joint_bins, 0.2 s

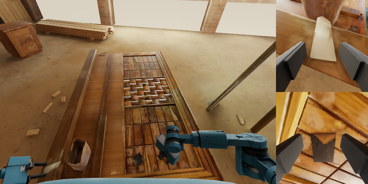R joints 145 -82 -7 84 57 -78 136, 378 -165 59, -2 -2 -100, 82 58 -3, 58. L joints -79 -74 56 -94 -70 99 89, 298 510 94, 30 -71 -64, -90 -43 6, 53. Torso joints 29. Base. Camera 60 1 891, 74 0 -68, 0 -100 1

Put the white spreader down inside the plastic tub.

128 128 128 128 128 128 128 198 128 128 129 129 128 127 130 160 128 128 128 128
